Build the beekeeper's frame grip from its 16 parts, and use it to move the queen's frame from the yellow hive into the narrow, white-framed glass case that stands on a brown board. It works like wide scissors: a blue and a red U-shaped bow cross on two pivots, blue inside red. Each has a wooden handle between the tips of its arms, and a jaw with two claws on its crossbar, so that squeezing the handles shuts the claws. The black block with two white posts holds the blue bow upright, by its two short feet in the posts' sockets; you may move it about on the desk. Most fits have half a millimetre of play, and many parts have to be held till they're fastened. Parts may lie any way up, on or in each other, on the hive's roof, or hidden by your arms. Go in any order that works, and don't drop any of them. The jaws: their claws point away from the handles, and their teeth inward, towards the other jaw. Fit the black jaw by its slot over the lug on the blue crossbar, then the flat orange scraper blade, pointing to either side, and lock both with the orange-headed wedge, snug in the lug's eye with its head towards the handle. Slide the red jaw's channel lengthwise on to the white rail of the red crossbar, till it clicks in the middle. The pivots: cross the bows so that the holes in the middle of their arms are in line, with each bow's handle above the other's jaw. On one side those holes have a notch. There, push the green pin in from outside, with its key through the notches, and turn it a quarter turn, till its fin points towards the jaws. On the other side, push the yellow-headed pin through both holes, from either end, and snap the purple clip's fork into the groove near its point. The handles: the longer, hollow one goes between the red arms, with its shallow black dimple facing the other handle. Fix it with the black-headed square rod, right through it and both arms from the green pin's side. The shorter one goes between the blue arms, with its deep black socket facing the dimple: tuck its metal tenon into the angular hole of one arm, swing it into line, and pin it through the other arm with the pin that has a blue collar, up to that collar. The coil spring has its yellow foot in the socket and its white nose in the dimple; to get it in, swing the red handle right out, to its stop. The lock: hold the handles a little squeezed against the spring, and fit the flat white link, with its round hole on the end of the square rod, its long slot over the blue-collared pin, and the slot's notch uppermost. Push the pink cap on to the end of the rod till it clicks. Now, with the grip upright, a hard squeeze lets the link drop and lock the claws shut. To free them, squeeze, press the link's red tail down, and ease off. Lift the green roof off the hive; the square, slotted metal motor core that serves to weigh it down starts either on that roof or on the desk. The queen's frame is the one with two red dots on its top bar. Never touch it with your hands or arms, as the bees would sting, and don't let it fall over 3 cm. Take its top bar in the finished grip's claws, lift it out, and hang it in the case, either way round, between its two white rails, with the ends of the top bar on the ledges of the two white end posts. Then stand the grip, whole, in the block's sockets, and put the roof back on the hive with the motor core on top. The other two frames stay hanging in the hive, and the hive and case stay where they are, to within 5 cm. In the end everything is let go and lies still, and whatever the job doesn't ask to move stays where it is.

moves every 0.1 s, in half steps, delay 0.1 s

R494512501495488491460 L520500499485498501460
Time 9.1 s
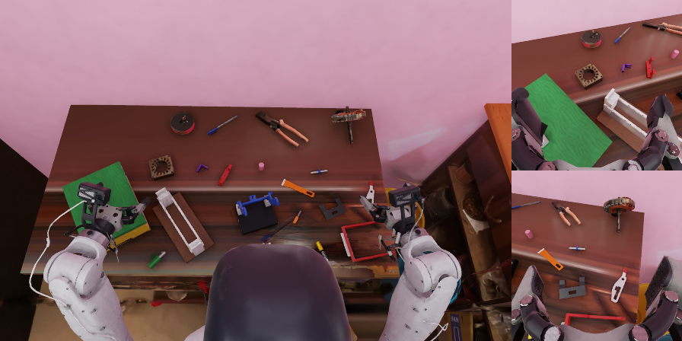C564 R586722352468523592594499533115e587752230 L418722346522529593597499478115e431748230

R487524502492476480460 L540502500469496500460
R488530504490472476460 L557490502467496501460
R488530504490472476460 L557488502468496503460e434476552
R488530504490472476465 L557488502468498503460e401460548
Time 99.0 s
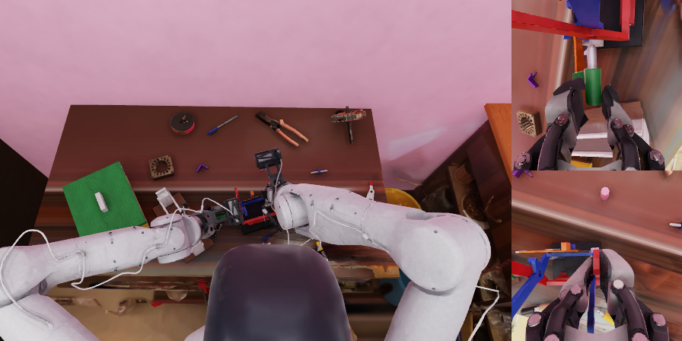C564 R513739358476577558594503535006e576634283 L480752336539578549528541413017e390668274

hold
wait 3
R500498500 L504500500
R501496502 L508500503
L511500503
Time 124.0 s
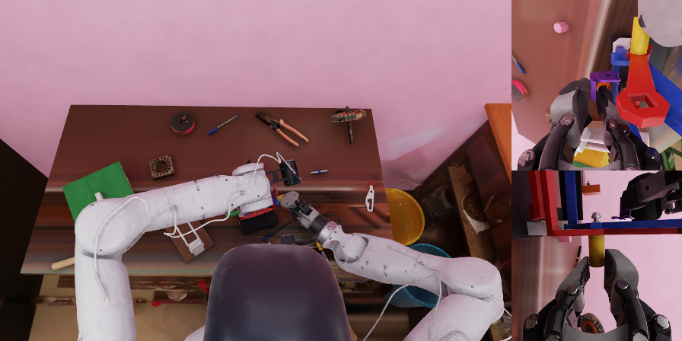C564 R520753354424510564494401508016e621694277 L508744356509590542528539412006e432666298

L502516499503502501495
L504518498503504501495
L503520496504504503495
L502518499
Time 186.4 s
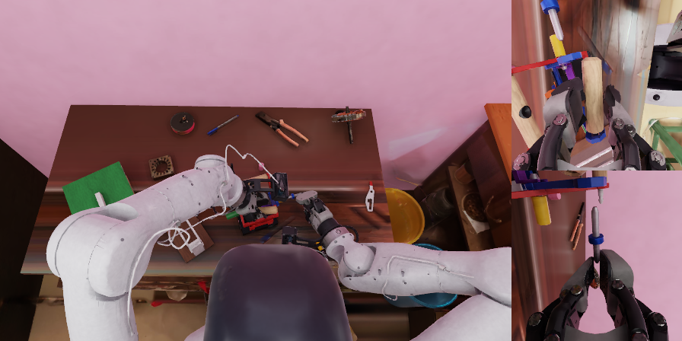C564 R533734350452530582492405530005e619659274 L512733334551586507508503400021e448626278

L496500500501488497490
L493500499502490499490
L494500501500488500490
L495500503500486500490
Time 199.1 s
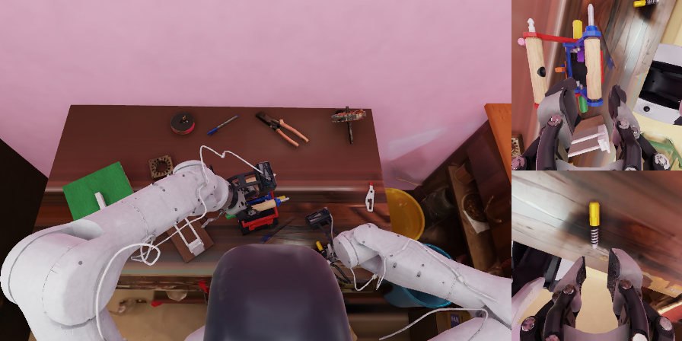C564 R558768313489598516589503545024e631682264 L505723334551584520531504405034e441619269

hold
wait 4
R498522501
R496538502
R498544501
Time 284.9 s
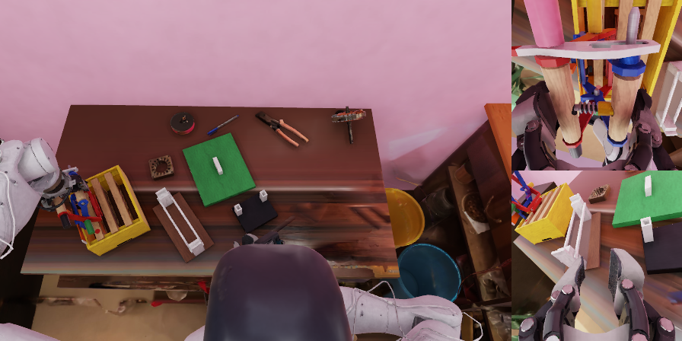C564 R488746319429515569568541561028e613729261 L376728341486598512586505551084e387646256

L502500499499500498490
L502494499
L502496499500500500479
L500498500500500500481
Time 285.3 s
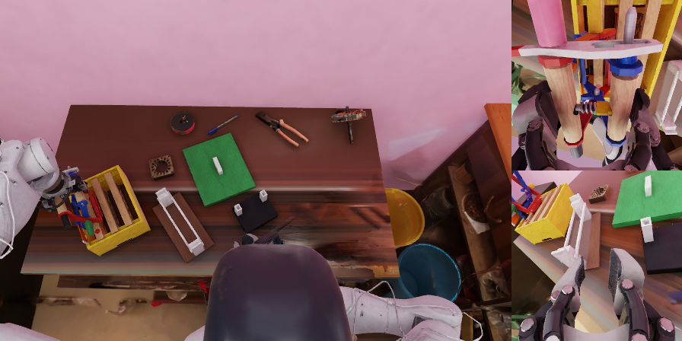C564 R488746319429515569568541561028e613729261 L376727341487598512586505551076e387646256

L500500500500500500486
L500500500500500500493
L500500500500500500494
L500500500500500500494
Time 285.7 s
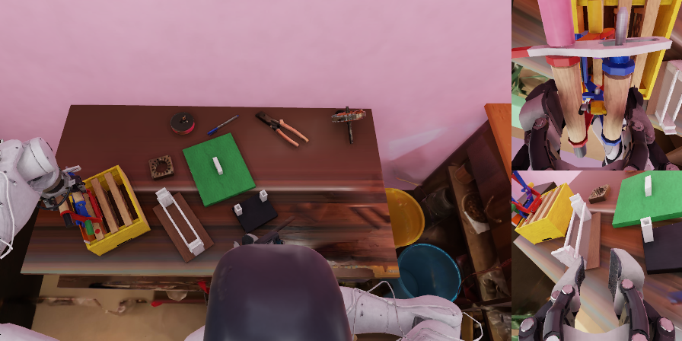C564 R488746319429515569568541561028e613729261 L376727341487598512586505551068e387646256

L500500500500500500494
L500500500500500500504
L499500498
L497498499
L497492499
L499488498
L497474499
L498464501
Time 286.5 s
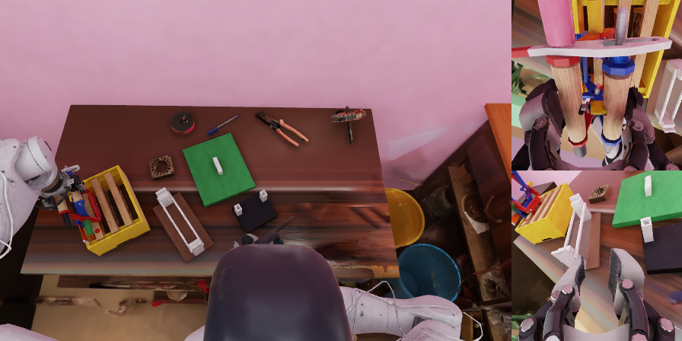C564 R488746319429515569568541561028e613729261 L376725341488599512586505551068e388645256

L497448504
L498440501
L498436501
L498436501
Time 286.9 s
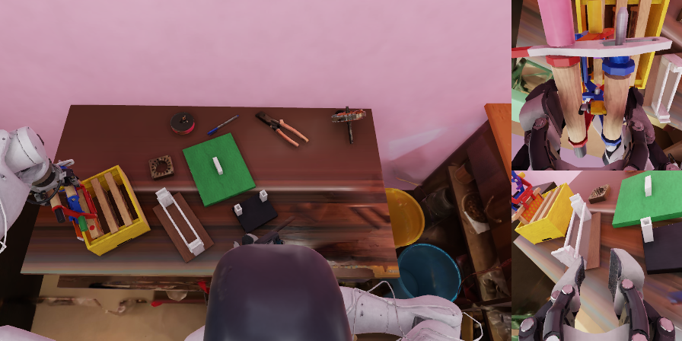C564 R488746319429515569568541561028e613729261 L377712340488599512586505551068e390640255

L504436503
L510436502e527462500
L534448501e530460498
L551458499499496503500
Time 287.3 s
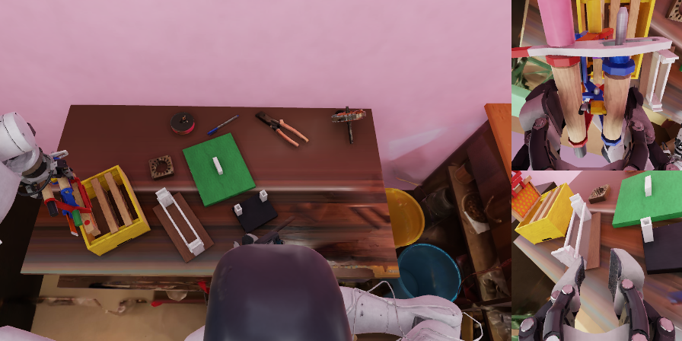C564 R488746319429515569568541561028e613729261 L381701341487598512585505552068e394635254

L567480495
L574490496499498503500
L548498498
L548498498
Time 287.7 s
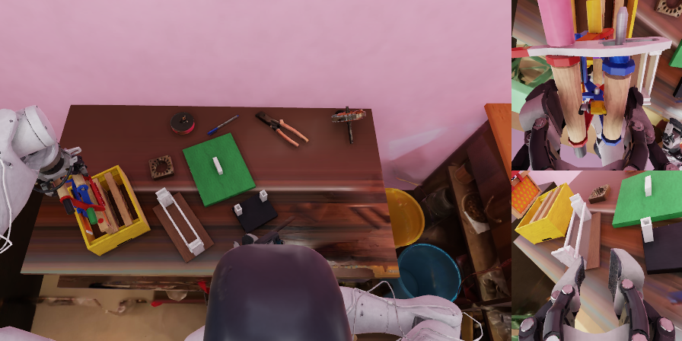C564 R488746319429515569568541561028e613729261 L392699340486598511584506554068e398630254

L561500496500498500500e530472502
L550498497e533470503
L541498497498498505500
L555502497
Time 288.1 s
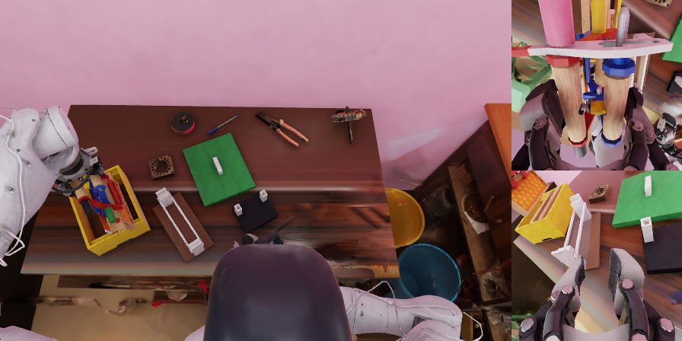C564 R488746319429515569568541561028e613729261 L401699340485598511583506555068e402627254

L547502496
L547504496498500501500
L559504497498496501500e538476508
L548504498e541474506
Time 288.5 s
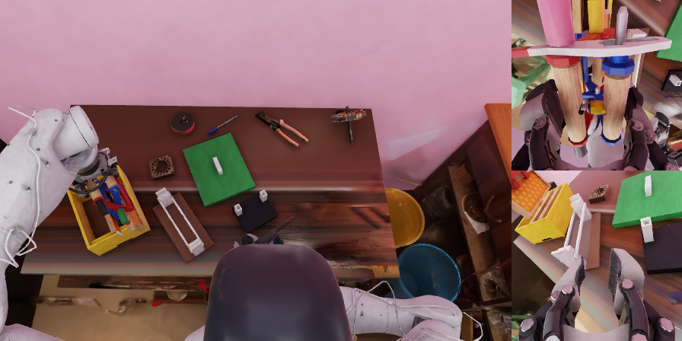C564 R488746319429515569568541561028e613729261 L413699339486598510583506556068e406624256

L541500497
L555502497499496503500
L547502496
L546504497e540480504
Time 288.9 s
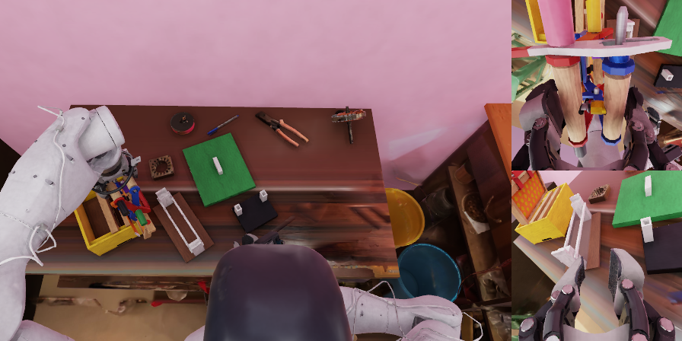C564 R488746319429515569568541561028e613729261 L422699339484598509582508557068e413620257

L558506495499498503500e550476506
L540502495
L537504497501498502500
L542508499e539486505
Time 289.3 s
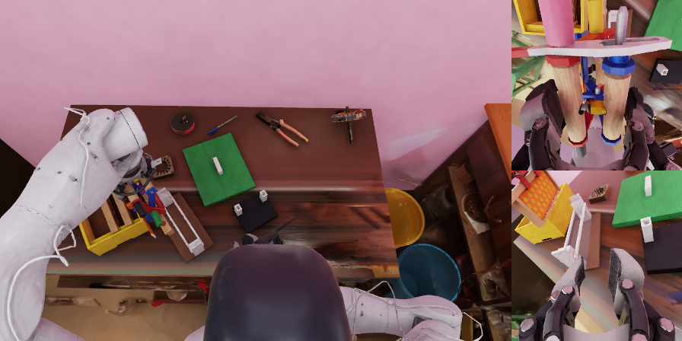C564 R488746319429515569568541561028e613729261 L433700338484598510581507559068e421617258

L547510496e553484507
L519504497
L514504497499498503500
L519506497e538492503
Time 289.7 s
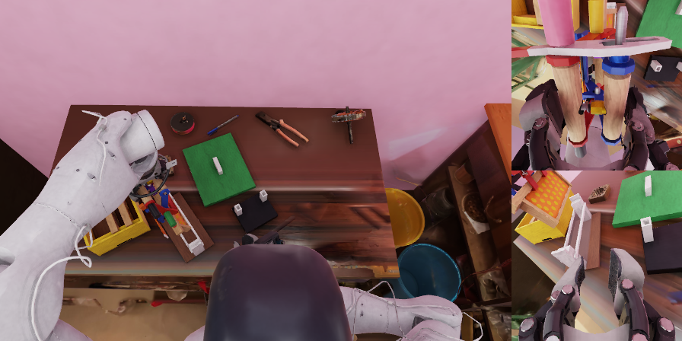C564 R488746319429515569568541561028e613729261 L438700338483598509580508559068e427615259

L523508497e546488501
L511504499
L509504500
L513504498499498503500e538494500
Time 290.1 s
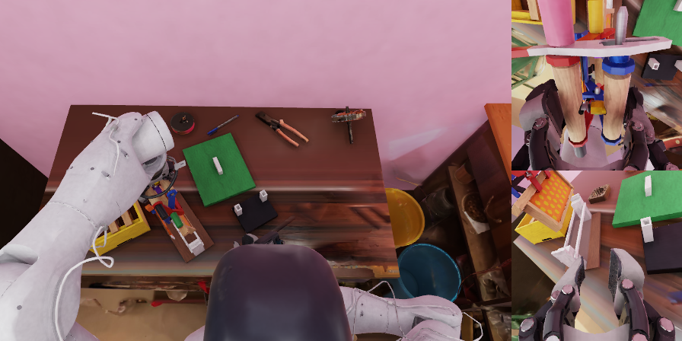C564 R488746319429515569568541561028e613729261 L443702338483598509580508559068e434614259

L514506497e549492499
L509504500
hold
Le525496496
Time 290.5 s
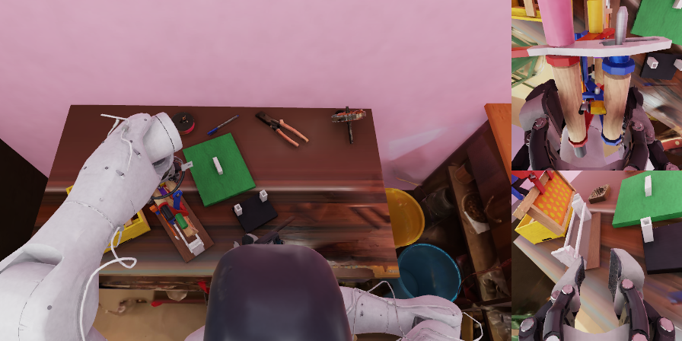C564 R488746319429515569568541561028e613729261 L445702338482598509580509559068e439613259

Le523496497
L495498498
hold
hold
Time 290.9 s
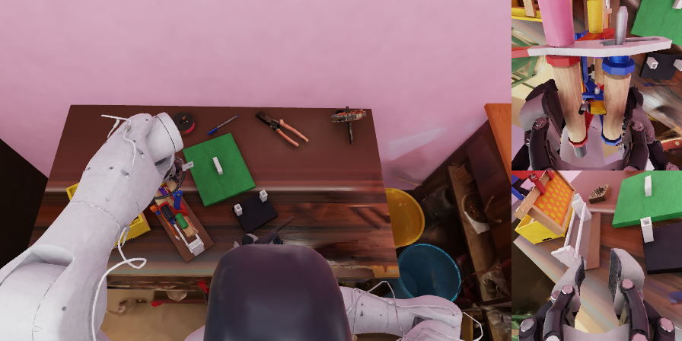C564 R488746319429515569568541561028e613729261 L445702338482598509580509559068e441613259

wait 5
L494506496
L487512493
L484514490
L486514489e520494487
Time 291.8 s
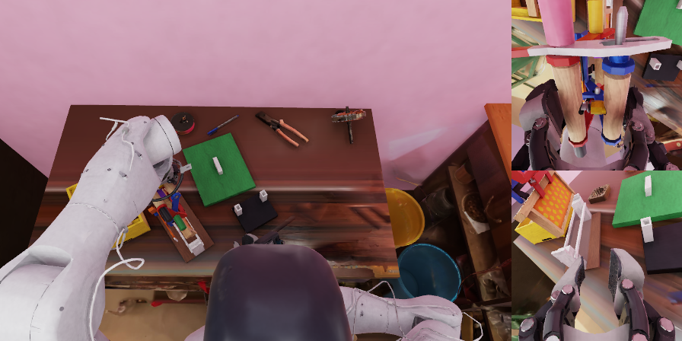C564 R488746319429515569568541561028e613729261 L443704336482598508580509559068e442612258

L492518493502500499500e529494492
L489520497
L495520498
L500520500
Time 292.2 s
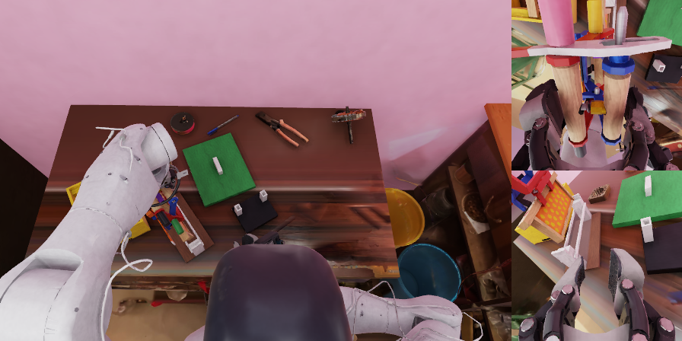C564 R488746319429515569568541561028e613729261 L441707335482598509580509560068e444612257

L500520500
L502518499e516502505
L502518499e519502506
L497518499
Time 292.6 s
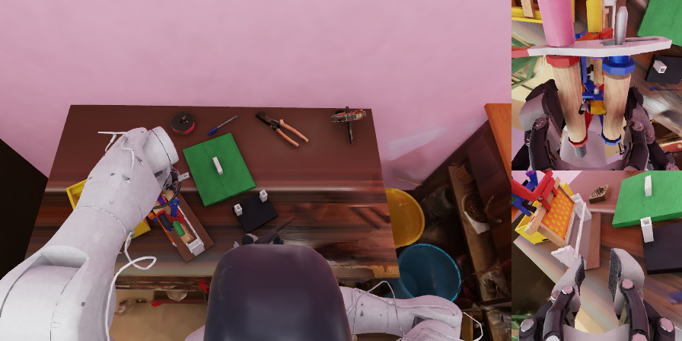C564 R488746319429515569568541561028e613729261 L442710335482598509580509560068e445612258

L497514499
L500508500
L501504502
hold
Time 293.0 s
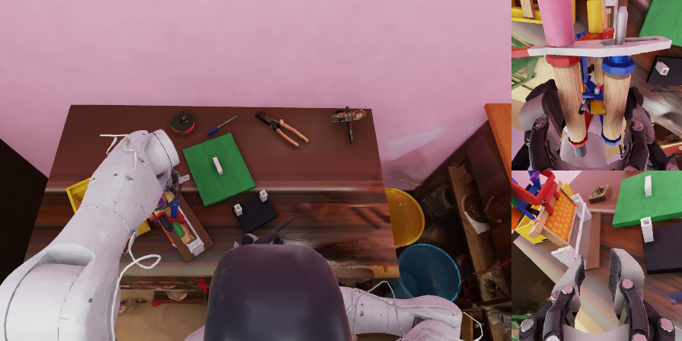C564 R488746319429515569568541561028e613729261 L441712335482598509580509560068e446613259

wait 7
L500508500
L500516500
L501524497
L500526496
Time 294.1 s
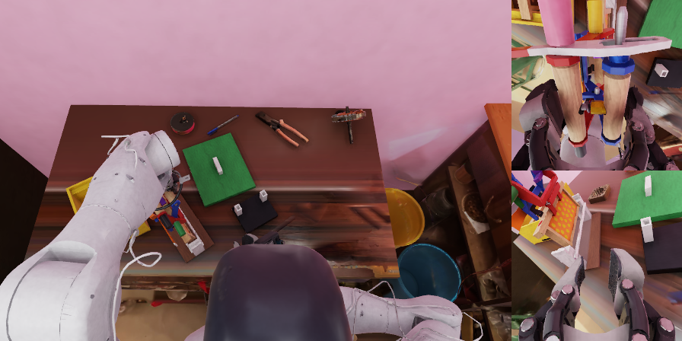C564 R488746319429515569568541561028e613729261 L441715336482598510580509560068e446614260

L503526496
L506526499
L507526501
L507526501
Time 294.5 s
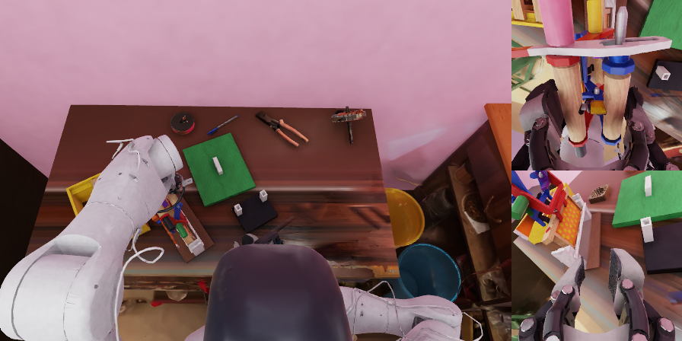C564 R488746319429515569568541561028e613729261 L442719336482598510580509560068e446615263

L507524501
L507522501
L505520502
L504516503e514506509
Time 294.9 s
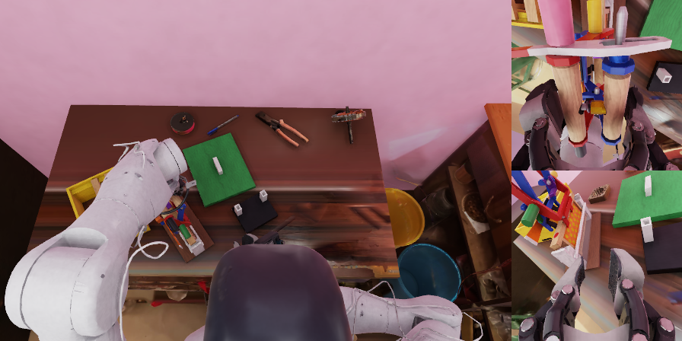C564 R488746319429515569568541561028e613729261 L444724337482598509580509560068e447616265

L503510501e513504504
L497508499
L497512499
L498516496
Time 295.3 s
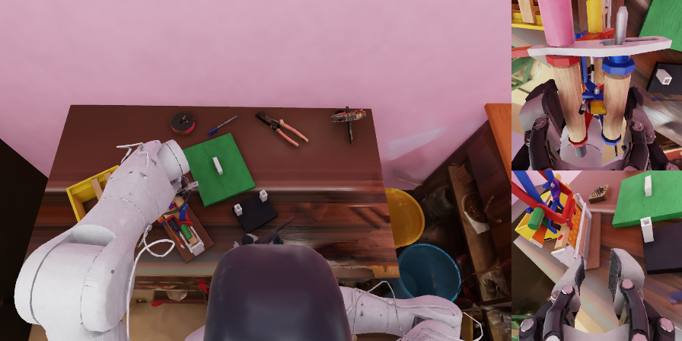C564 R488746319429515569568541561028e613729261 L444726338482598510580509560068e448617267

L498518496
L498512496
L499506494
L500502496
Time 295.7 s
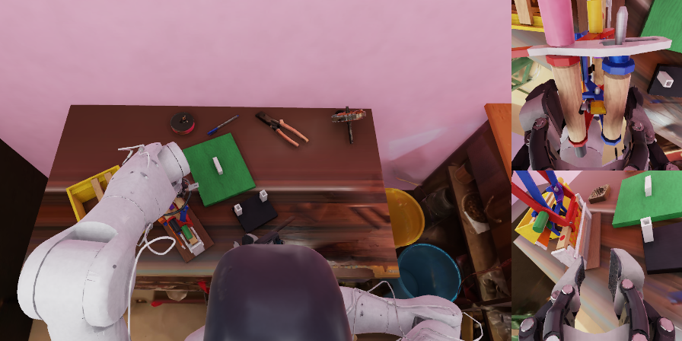C564 R488746319429515569568541561028e613729261 L444727337482598509580509560068e448617267

L500502496
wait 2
L499502498500500500514
L501502497
L502504499
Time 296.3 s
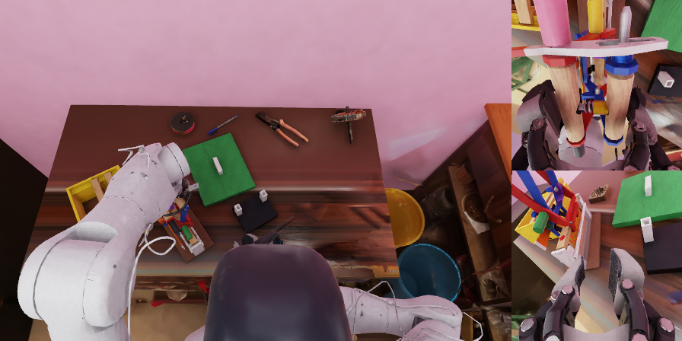C564 R488746319429515569568541561028e613729261 L444728337482598510580509560084e448618268

L502504499498500501490
L502504499498500501495
L502504499
hold
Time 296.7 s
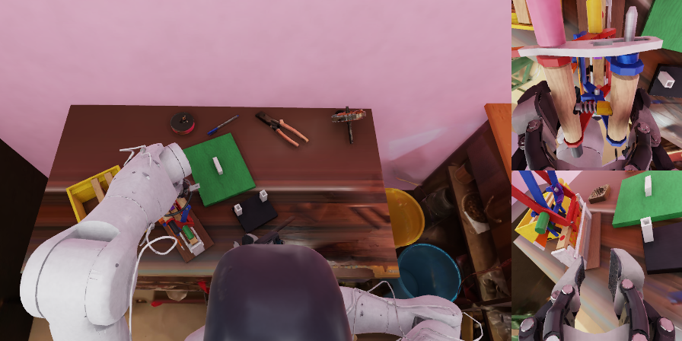C564 R488746319429515569568541561028e613729261 L445728337482598509580509560083e448618268

hold
hold
hold
L500500500500500500506
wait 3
L501500502
L503498501
L504498503
L504498503
L504490503
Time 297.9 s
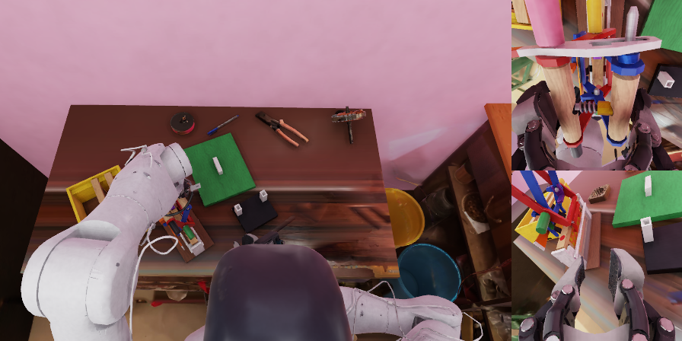C564 R488746319429515569568541561028e613729261 L445728338482598509580509560083e449618268

L502482499
L501476502
L499476503
L499476503
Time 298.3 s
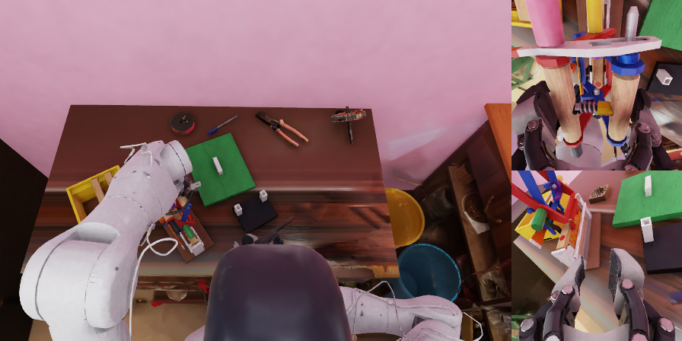C564 R488746319429515569568541561028e613729261 L445725337482598509580509559083e449617266

L499476503
L497482504
L496492502
L498496501
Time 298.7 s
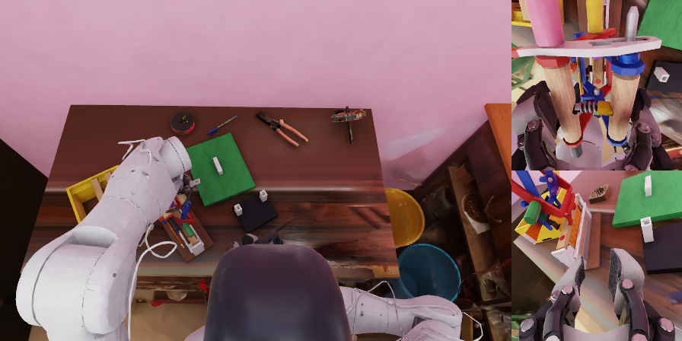C564 R488746319429515569568541561028e613729261 L445722338482598509580509559083e449616265

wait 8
L513482503500510500500
L525462505500520500500
L543466509502530499500
L551480512503536501500
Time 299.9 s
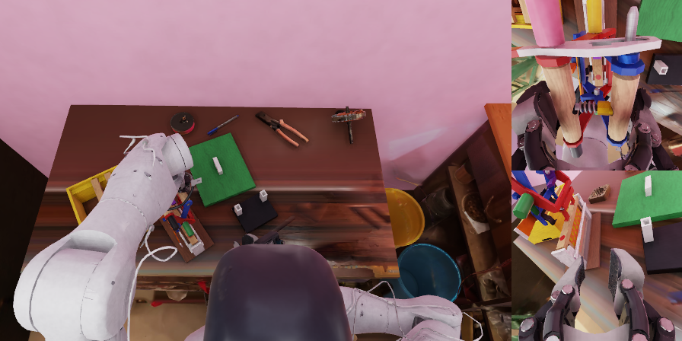C564 R488746319429515569568541561028e613729261 L449717339483598511587510549083e450615263

L556490507500540500500
L556490509500540500500
L555494510500540500500e496502505
L555498510500540500500e493504508
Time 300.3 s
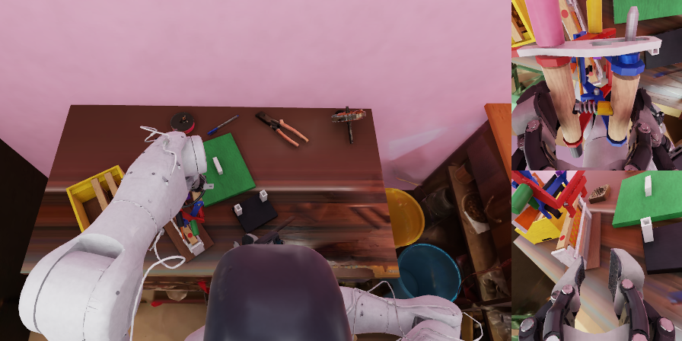C564 R488746319429515569568541561028e613729261 L461715341486598517598511519083e451615263

L557506507499540498500
L557508507499540498500
L556512507498540501500
L556514507498540501500
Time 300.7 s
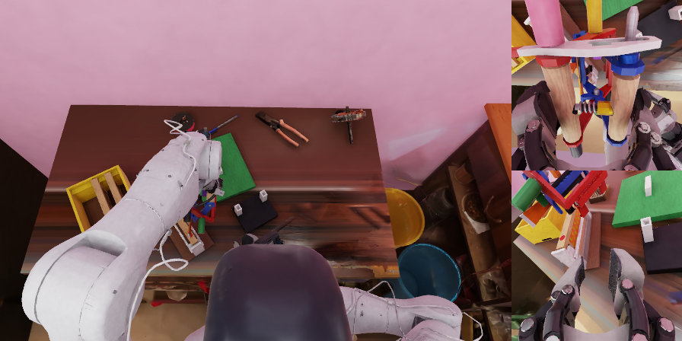C564 R488746319429515569568541561028e613729261 L472716343491598520599511491083e452616265

L555518506498540501500e499512521
L555518506498540501500e498514521
L558518504498540496500
L557516507499540498500
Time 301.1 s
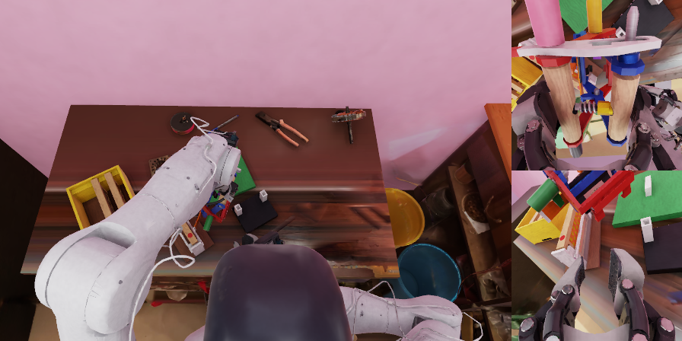C564 R488746319429515569568541561028e613729261 L481718344496598521593511466083e453619268

L556516507500540500500
L556518507498540501500
L556518507497538499500
L556518507499538498500e503522528
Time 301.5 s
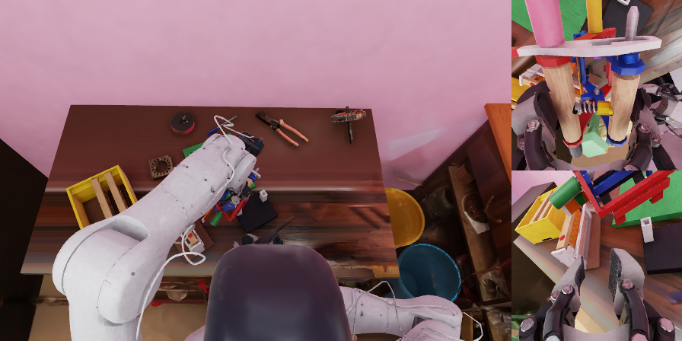C564 R488746319429515569568541561028e613729261 L492721346501598521580512441083e456621272

L535512502499524498500e495516521
L534510501499520498500
L531508504500522500500
L535512502497524499500
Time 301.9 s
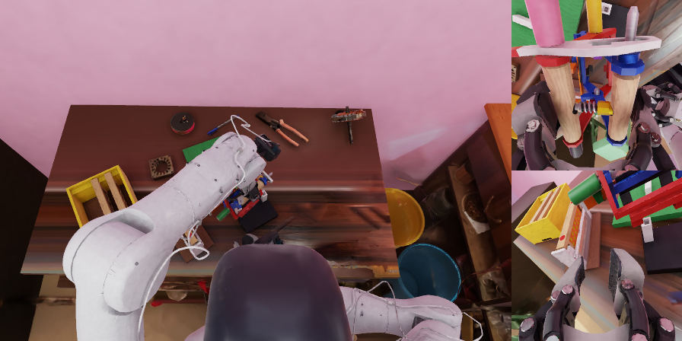C564 R488746319429515569568541561028e613729261 L499723347505598521568512428083e456624275

L523510502499516498500
L519510502499510498500
L518508500499510498500e494512514
L520510499498512501500e493514517
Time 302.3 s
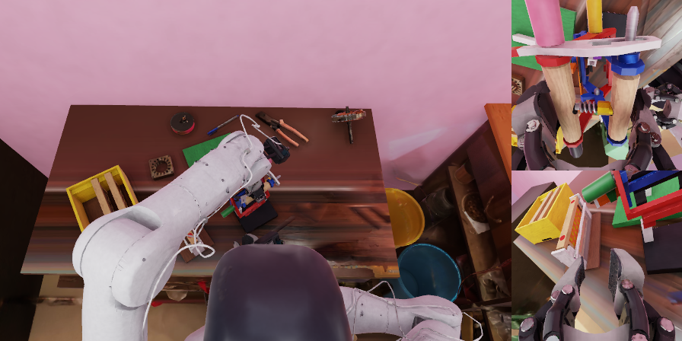C564 R488746319429515569568541561028e613729261 L503724348507598520561512421083e458626277

L520510499497512499500
L518510500499512498500
L516510501499510498500
L514506497499506498500
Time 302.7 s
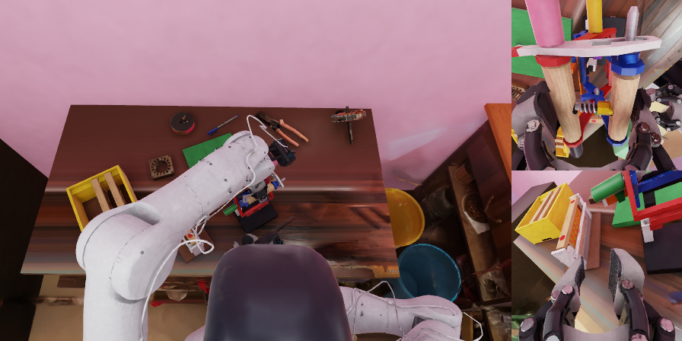C564 R488746319429515569568541561028e613729261 L505725348508598519554512417083e457628279

L508504498
L505504497
L504504498
L504504498
L503502496
L504502498
L504502498
L504502498
L503502496
L503502496
L503502496
L503502496
L503502496
hold
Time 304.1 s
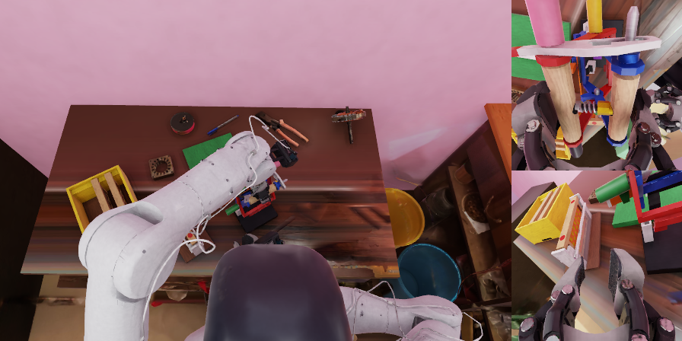C564 R488746319429515569568541561028e613729261 L506726348509598519554512416083e457628279

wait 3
L497506499503502496500
L494510496504502491500
L487512493506500490500
L486510494506500490500
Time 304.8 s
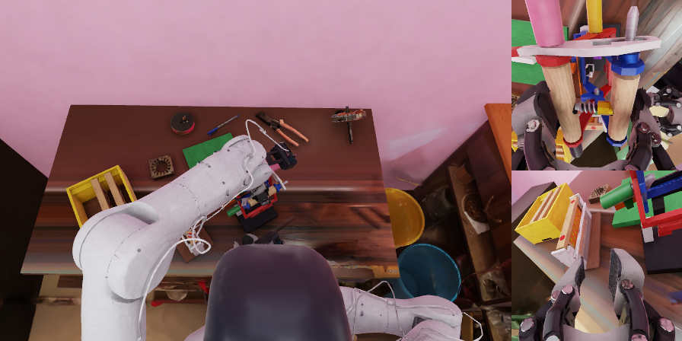C564 R488746319429515569568541561028e613729261 L506728347514597522553511416083e455628279

L491510496504500494500
L493508499
L496508502
L496510502
